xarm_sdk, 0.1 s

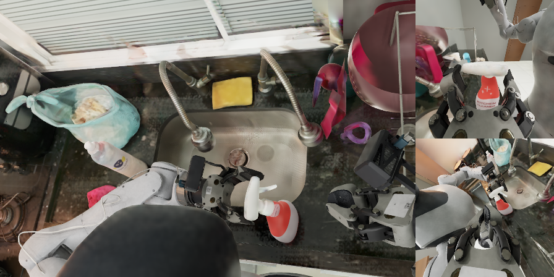R 240 -162 418, 12 92 -38, 79 -31 -52, 0. L 274 -10 249, -10 -98 18, -99 10 2, 87. Camera 146 -180 978, 31 35 -88, 12 -94 -33
right.set_servo_cartesian([239.5, -162.1, 418.3, -125.9, -50.0, 21.8])
right.set_gripper_position(0)
left.set_servo_cartesian([274.5, -10.3, 249.4, 6.6, -79.3, 77.6])
left.set_gripper_position(611)

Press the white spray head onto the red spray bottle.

right.set_servo_cartesian([243.0, -137.6, 401.2, -126.4, -40.3, 21.2])
left.set_servo_cartesian([273.3, -13.6, 266.3, 17.8, -86.6, 66.9])
left.set_gripper_position(421)
